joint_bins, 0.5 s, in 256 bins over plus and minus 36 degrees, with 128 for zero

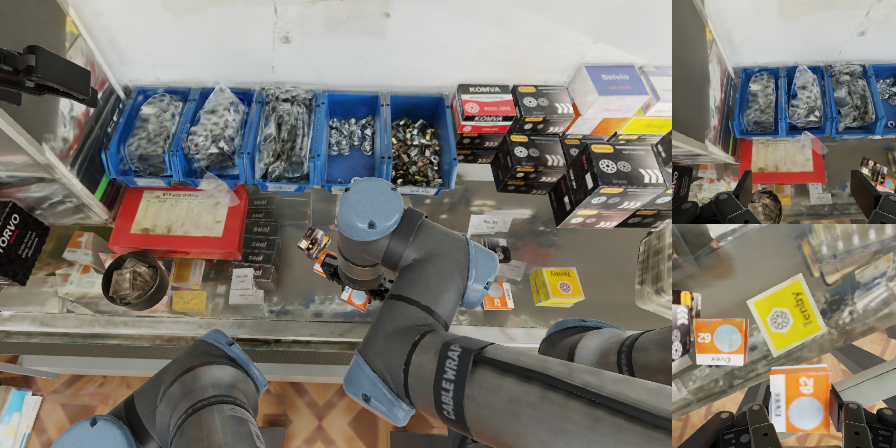R joints -29 -85 -140 -45 90 84, 280 -39 57, -1 0 -100, -39 -92 1, 50. L joints -45 -53 -111 -86 69 42, 376 321 432, 48 -3 -87, -4 -100 1, 88. Camera 58 -10 734, 48 2 -88, 3 -100 -1

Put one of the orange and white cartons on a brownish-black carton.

128 128 128 128 128 128 27 128 128 128 128 128 128 255
